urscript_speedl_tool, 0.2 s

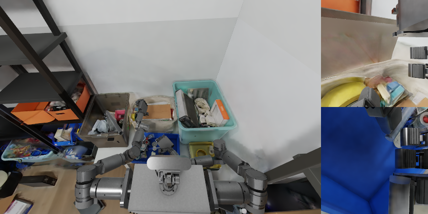R -26 1097 492, -10 99 9, 11 10 -99, 6, tips -60 -81 123, -61 -98 122, -33 -100 107, -6 -90 64. L -267 993 853, -78 61 15, -6 -30 95, 68, tips -58 74 135, -70 148 129, -49 176 130, -11 105 33. Camera 1214, -2 75 66, 100 3 0

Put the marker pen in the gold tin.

speedl(in_tool([-0.103, 0.095, -0.101, -0.34, -0.32, -0.32]), a=5) # right
rq_move(246) # right
set_thumb([0.000, 0.000, 0.000]) # right
set_index([0.000, 0.000, 0.000]) # right
set_middle([0.000, 0.000, 0.000]) # right
set_ring([0.000, 0.000, 0.000]) # right
speedl(in_tool([0.000, 0.000, 0.000, 0.00, 0.00, 0.00]), a=5) # left
rq_move(120) # left
set_thumb([0.000, 0.000, 0.000]) # left
set_index([0.000, 0.000, 0.000]) # left
set_middle([0.000, 0.000, 0.000]) # left
set_ring([0.000, 0.000, 0.000]) # left
